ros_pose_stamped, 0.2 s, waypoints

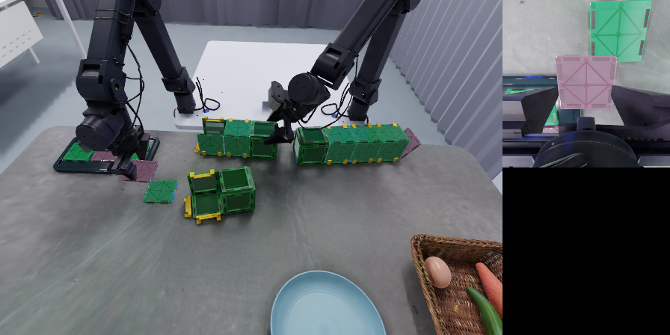R 322 -356 40, 1 -2 -100, 100 0 1, 70. L 186 -11 77, -2 -67 -74, 100 -2 0, 81. Camera 787 -32 560, -69 -3 -73, -5 100 1
right_pose: {position: {x: 0.3224, y: -0.3556, z: 0.0398}, orientation: {x: 0.706, y: 0.708, z: -0.002, w: 0.009}}
right_gripper: {position: 0.0700}
left_pose: {position: {x: 0.1863, y: -0.0109, z: 0.0768}, orientation: {x: 0.667, y: 0.654, z: -0.257, w: 0.249}}
left_gripper: {position: 0.0811}

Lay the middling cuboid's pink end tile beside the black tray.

right_pose: {position: {x: 0.3426, y: -0.3673, z: 0.0384}, orientation: {x: 0.698, y: 0.716, z: -0.005, w: 0.008}}
right_gripper: {position: 0.0504}
left_gripper: {position: 0.0498}
